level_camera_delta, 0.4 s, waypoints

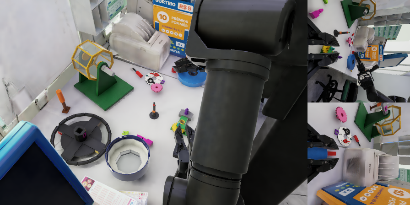R 109 806 889, -81 49 30, 35 0 94, 25. L 106 751 503, -9 19 98, 100 1 9, 19. Camera 847, 0 77 64, 100 0 0

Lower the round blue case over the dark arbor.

R474516510500501500499 L500500500500500500501
